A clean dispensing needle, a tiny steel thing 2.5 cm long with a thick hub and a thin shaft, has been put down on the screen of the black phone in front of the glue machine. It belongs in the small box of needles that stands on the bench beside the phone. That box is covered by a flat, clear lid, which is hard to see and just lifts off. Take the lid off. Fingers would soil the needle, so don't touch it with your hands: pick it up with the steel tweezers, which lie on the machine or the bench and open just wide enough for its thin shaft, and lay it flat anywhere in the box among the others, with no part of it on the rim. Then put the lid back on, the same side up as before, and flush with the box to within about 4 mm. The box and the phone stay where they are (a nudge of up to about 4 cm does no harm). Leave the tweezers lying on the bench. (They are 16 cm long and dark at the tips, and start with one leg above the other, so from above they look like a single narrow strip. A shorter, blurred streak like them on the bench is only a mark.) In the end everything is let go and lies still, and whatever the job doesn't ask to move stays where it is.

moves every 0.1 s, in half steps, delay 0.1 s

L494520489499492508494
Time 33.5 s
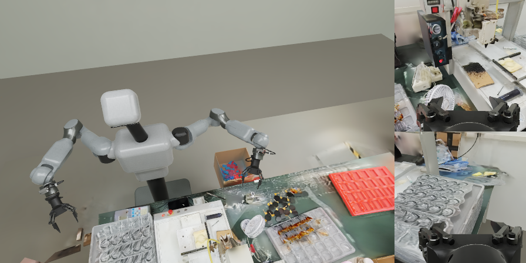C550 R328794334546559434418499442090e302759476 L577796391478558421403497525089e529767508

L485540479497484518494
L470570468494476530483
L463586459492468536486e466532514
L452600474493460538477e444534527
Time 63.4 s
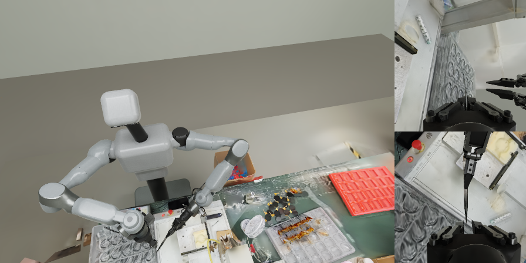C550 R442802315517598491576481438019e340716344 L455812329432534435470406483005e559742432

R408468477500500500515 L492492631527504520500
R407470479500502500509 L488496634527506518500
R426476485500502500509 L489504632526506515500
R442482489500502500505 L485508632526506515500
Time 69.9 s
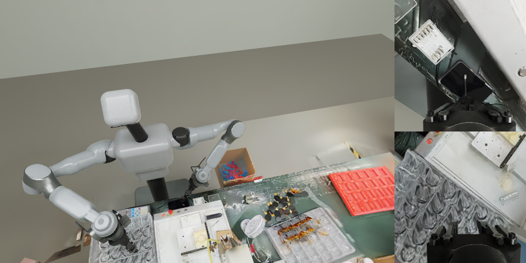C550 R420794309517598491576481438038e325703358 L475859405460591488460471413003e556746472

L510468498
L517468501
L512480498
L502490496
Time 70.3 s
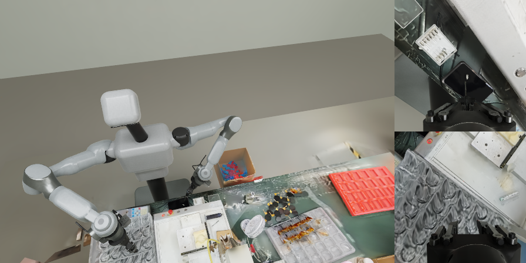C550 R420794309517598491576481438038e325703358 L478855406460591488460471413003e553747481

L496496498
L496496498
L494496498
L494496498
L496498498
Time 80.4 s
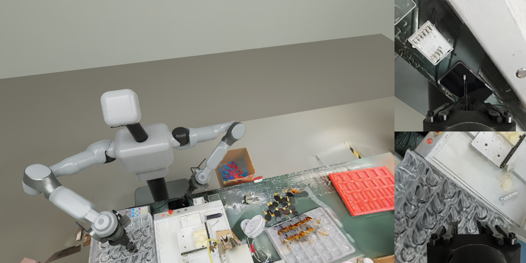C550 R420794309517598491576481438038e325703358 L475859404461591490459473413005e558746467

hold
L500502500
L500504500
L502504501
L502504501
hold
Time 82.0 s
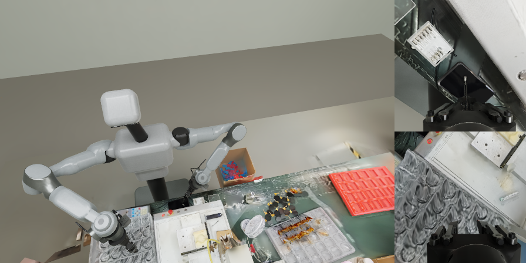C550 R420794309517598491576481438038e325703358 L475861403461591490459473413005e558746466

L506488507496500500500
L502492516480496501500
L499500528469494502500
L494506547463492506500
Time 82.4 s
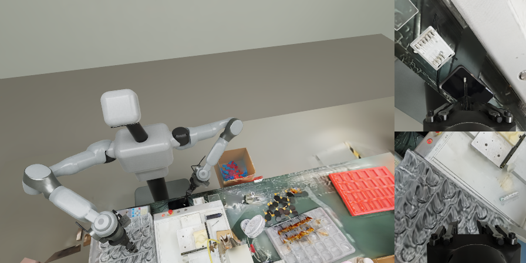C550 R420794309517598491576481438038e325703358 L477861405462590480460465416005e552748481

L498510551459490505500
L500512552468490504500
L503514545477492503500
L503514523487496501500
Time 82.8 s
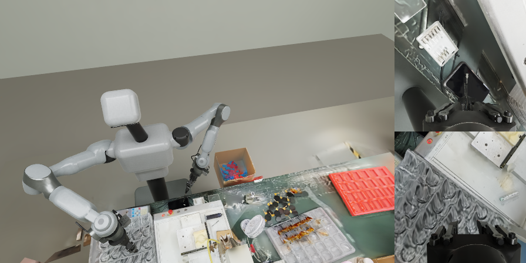C550 R420794309517598491576481438038e325703358 L477862413461580454465441427005e534745507

L503518514
L502508501e492510508
Le492508508
hold
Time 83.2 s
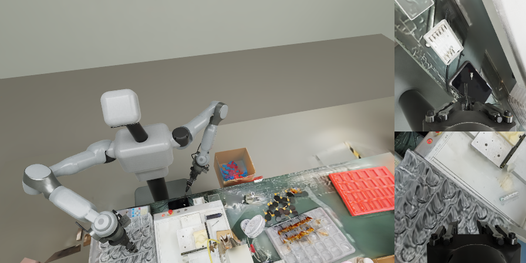C550 R420794309517598491576481438038e325703358 L477864416462578451467439428005e531744511

hold
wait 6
L501496503
L502492505
L502488505
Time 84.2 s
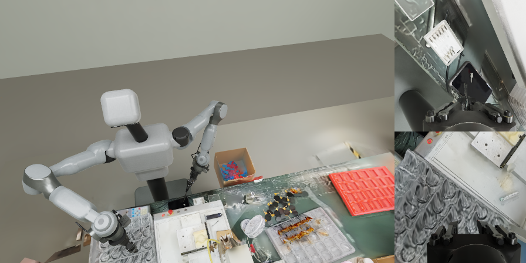C550 R420794309517598491576481438038e325703358 L478864416462578451466439428005e530744511

L502486505
L501486507e477490519
L501486507e471492523
L499490502
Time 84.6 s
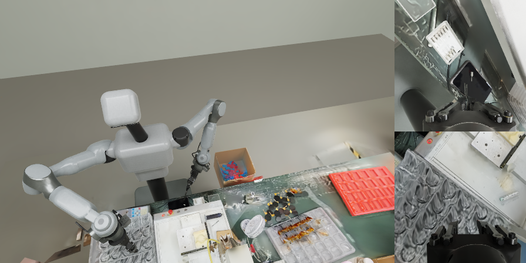C550 R420794309517598491576481438038e325703358 L478862418462578451466439428005e527742514

L499494497
L498496499500500500495
L498498499500500500495
hold
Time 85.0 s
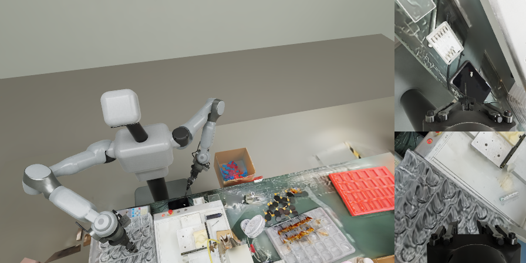C550 R420794309517598491576481438038e325703358 L478861418462578451466439428003e526741515

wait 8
L498506495
L496512490
L496516488
L500518489
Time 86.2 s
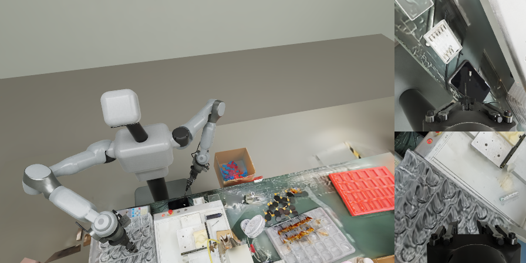C550 R420794309517598491576481438038e325703358 L477862417462578451466439428003e527743514

L500512494
L503506497
L504504502500500500514
L504504500500500500507
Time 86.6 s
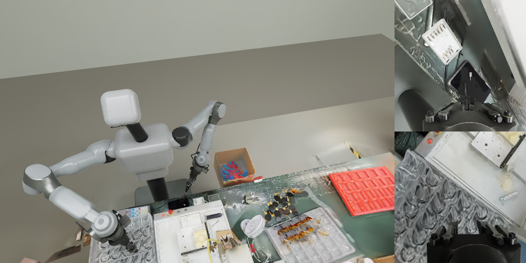C550 R420794309517598491576481438038e325703358 L477864416462578451467439428003e528746513

hold
hold
hold
hold
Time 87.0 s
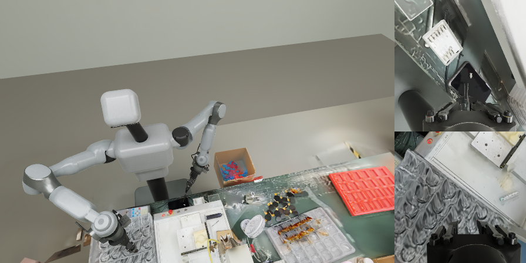C550 R420794309517598491576481438038e325703358 L477864415462578451467439428009e528746513

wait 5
L501496503
L502492505
L503488508
L501486507
L502486505
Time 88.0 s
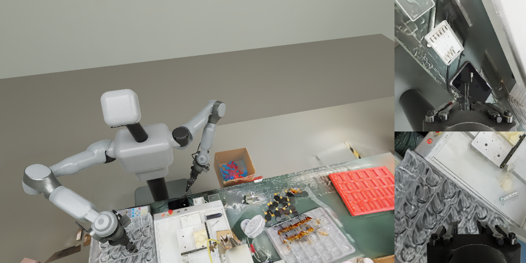C550 R420794309517598491576481438038e325703358 L478863417462578451467439428009e527744514

L502488505
L501492503e481496514
L499496502e485502511
L502496496498500499491
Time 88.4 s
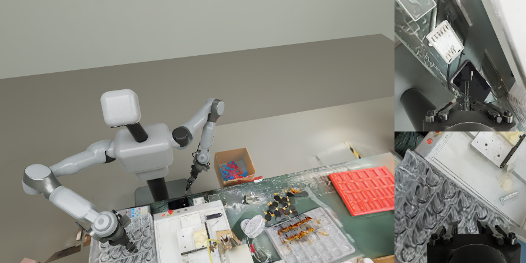C550 R420794309517598491576481438038e325703358 L478862418462578451467439428009e525742515

L500496496498500499491
hold
hold
hold
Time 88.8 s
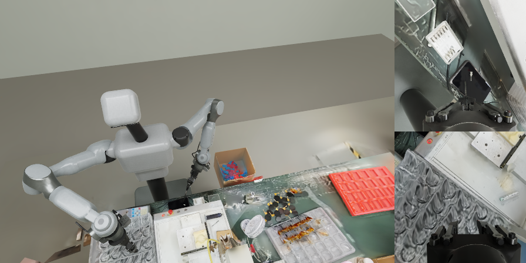C550 R420794309517598491576481438038e325703358 L478861418462578451467439429003e525742516

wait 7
L499500502500500500514
L499500502500500500505
hold
hold
hold
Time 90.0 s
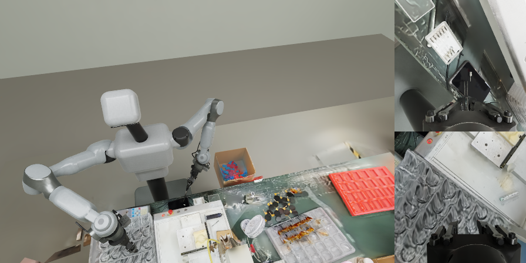C550 R420794309517598491576481438038e325703358 L478861418462578451466439429005e524742516

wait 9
L502494496504502500500
L500486494507502499500
L499482480516504498500
L498482473527506498500
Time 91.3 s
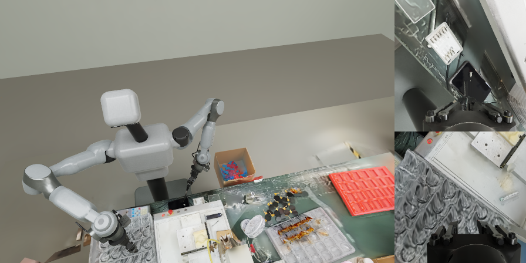C550 R420794309517598491576481438038e325703358 L479860418462581455466443425005e526742514

L500474459528510496500e562540443
L502474460526510495500e572540424
L502476458526510495500
L503480462526508495500
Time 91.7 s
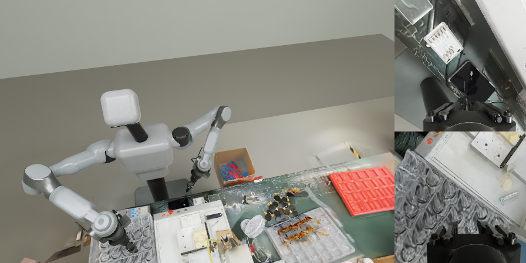C550 R420794309517598491576481438038e325703358 L478857412462590476462462416005e539748502

L503488467517506496500
L504496476510506498500
L504506484505502498500
L502510486
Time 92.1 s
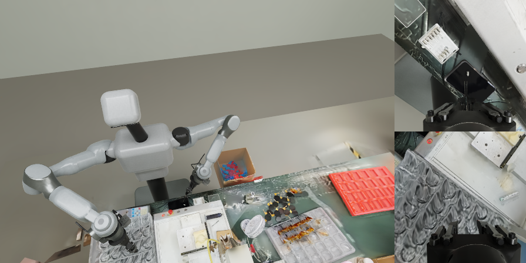C550 R420794309517598491576481438038e325703358 L478854407463592488458472414005e551750485

L500508494
L503504497
L503502499
hold
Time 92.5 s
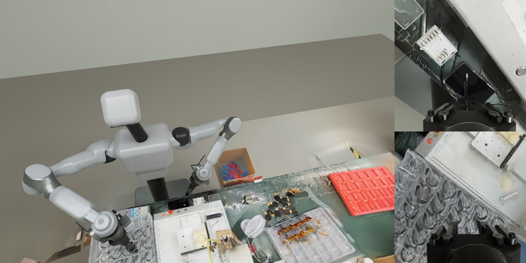C550 R420794309517598491576481438038e325703358 L478855406463592489458473413005e553749481

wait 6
L501502498
L500504496
L498504495
L497504497
L499506497
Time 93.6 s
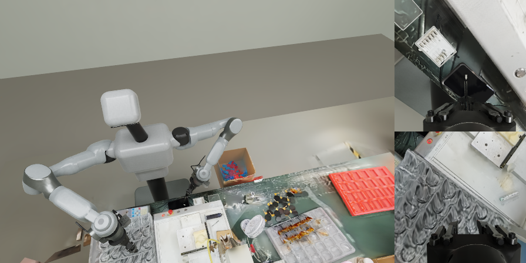C550 R420794309517598491576481438038e325703358 L478856405464592489458473413005e554749478

L499506497
L499506497
L499506497
hold
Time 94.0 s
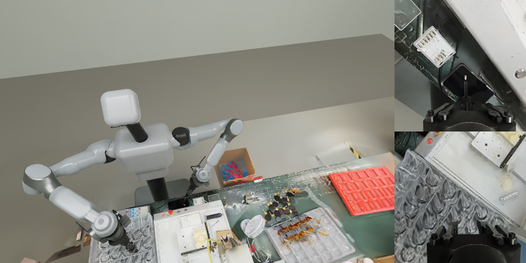C550 R420794309517598491576481438038e325703358 L477857405463592489458473414005e555748476

hold
hold
hold
L500500500500500500495
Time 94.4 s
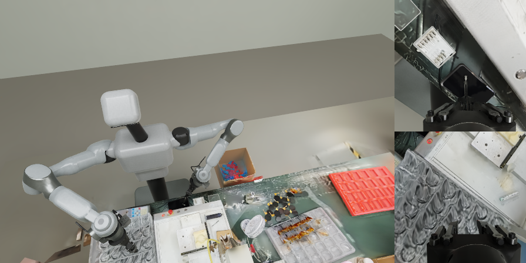C550 R420794309517598491576481438038e325703358 L477857404463592489458473413005e555748475

L500500500500500500495
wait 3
L500500500500500500506
hold
L502488501
L504476502
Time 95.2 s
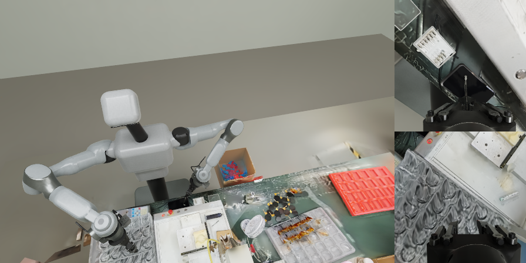C550 R420794309517598491576481438038e325703358 L478857405464593489458473413004e555748476

L510468502
L519470501
L513482499
L503494499
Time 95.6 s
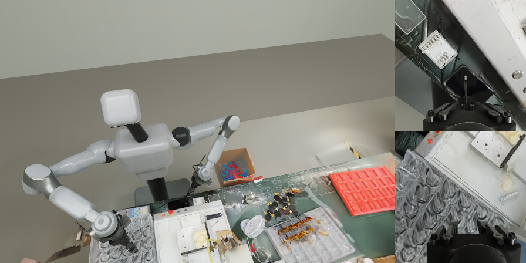C550 R420794309517598491576481438038e325703358 L481852405464593489458473413004e551750485

L497498503
L497498503
L497498503
L497498503
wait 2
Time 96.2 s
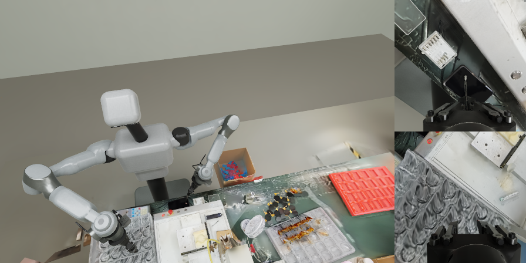C550 R420794309517598491576481438038e325703358 L481852405464592489458473413004e549751488

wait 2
L508504501490496502500
L516508502481492505500
L530516510470484509500
L546520515463480511500
L568524541464470504500
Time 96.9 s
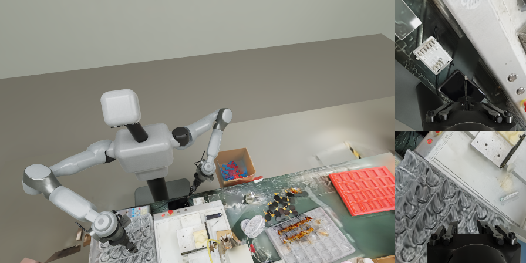C550 R420794309517598491576481438038e325703358 L484853405460586469465455418004e536751505

L582522558464466498500
L571522559473470497500e414440556
L557522550482476497500e472442516
L531532534493490497500
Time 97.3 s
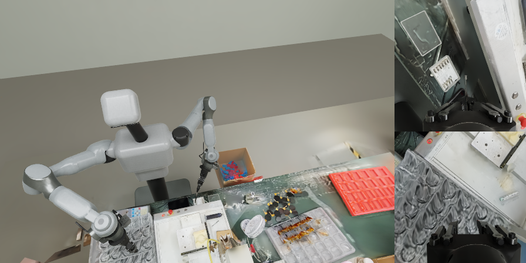C550 R420794309517598491576481438038e325703358 L498856413470575441480435427004e512745523

L514540519
L506524502e525506487
L503510499e522496489
L501504503
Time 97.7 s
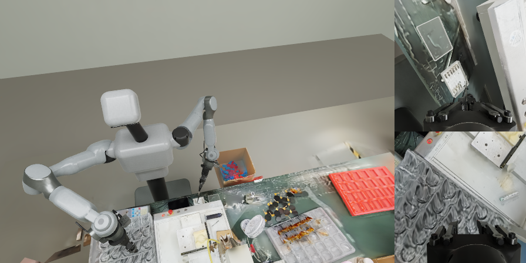C550 R420794309517598491576481438038e325703358 L501861416472574439482433428004e513744523

hold
hold
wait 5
L500506500
L500510500
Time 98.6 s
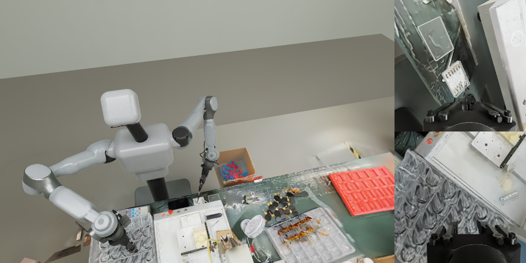C550 R420794309517598491576481438038e325703358 L501862416472574439482434427004e514743522

L500508500
L500508500e522494488
L501510498e526494485
L499512502
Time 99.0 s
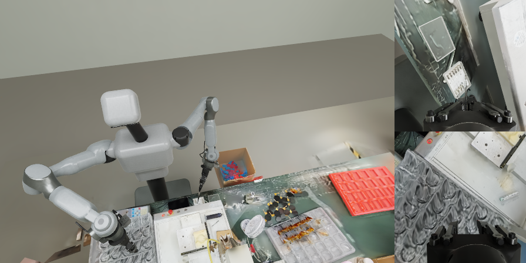C550 R420794309517598491576481438038e325703358 L501863416472574439482433428004e516743521

L499508502
hold
L500500500
hold
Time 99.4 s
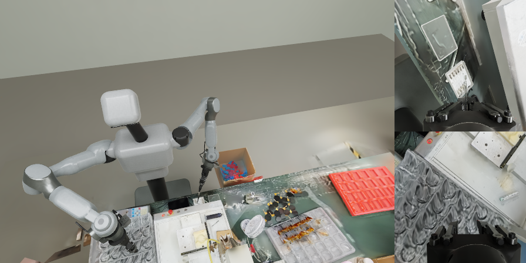C550 R420794309517598491576481438038e325703358 L501865417472574439482434427004e518743520

hold
hold
L500500500500500500490
L500498500
L500498500500500500514
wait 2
L500498500500500500494
L500500500500500500491
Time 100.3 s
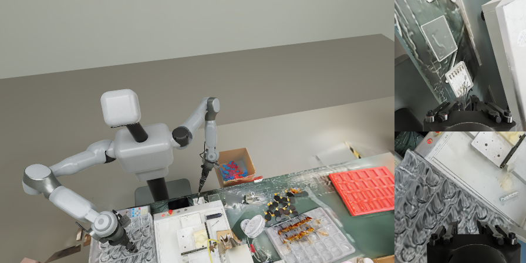C550 R420794309517598491576481438038e325703358 L501865417472574439482434428014e517743520

L498500499500500500494
hold
hold
hold
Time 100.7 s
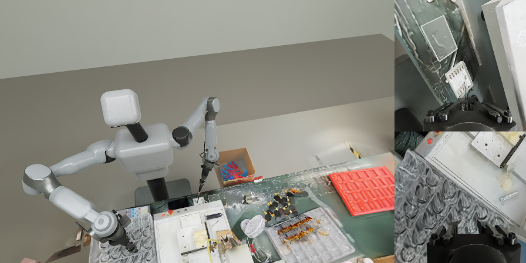C550 R420794309517598491576481438038e325703358 L501865417472574439482434427005e517743521

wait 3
L500496504
L502494510
L504492512
L504492512
L501496507
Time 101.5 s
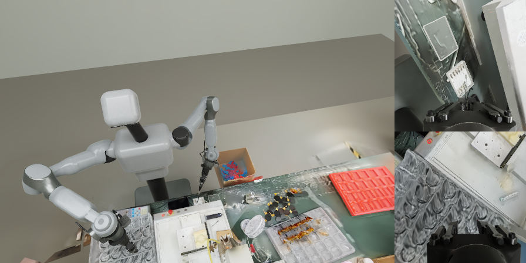C550 R420794309517598491576481438038e325703358 L501863418472574439482434427005e516742521

hold
L500500500500500500495
L500500500500500500496
Le509496495
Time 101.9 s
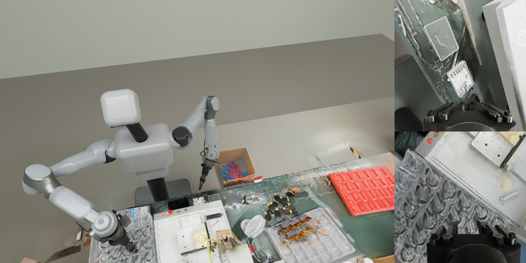C550 R420794309517598491576481438038e325703358 L501863419473574439482434427003e516741521

Le509496495
hold
hold
hold
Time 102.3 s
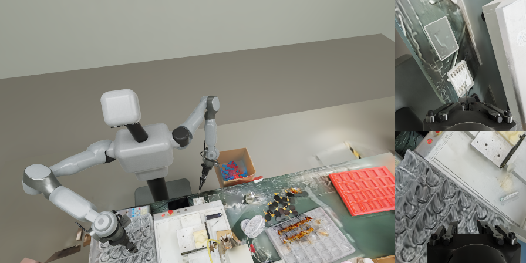C550 R420794309517598491576481438038e325703358 L501863419473574439482434427003e516740521

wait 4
L502474505
L503450508
L526458506497498481498
L546480504494498463498
L562498502491496449498e403516542
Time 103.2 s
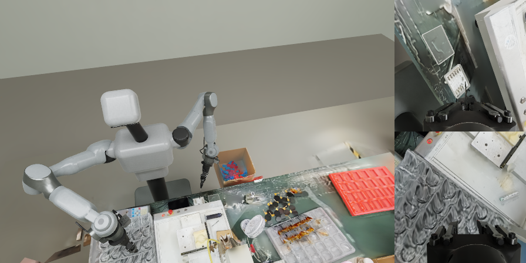C550 R420794309517598491576481438038e325703358 L505857420480576438476435428003e510735523

L572506499488496439498e394540543
L578512493487492438498
L581516492489494437498
L586524492489494437498
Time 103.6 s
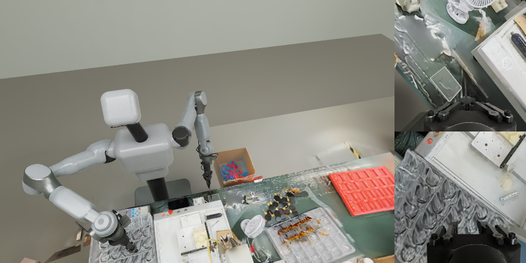C550 R420794309517598491576481438038e325703358 L521858420516571432450446432003e494741530

L586530490491494438498
L586540490494496437498
L585546488494498437498
L581552488495500439498e473626471
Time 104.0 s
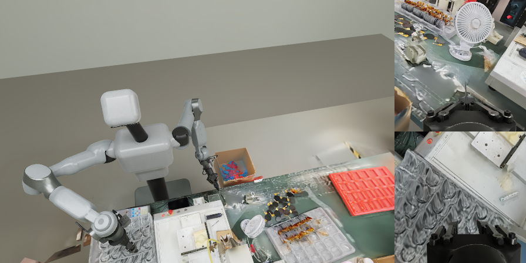C550 R420794309517598491576481438038e325703358 L540863417547551428430471434003e488759529

L578556489496500442498
L565554490497498455498
L551552491500498470498
L538546486500498485498
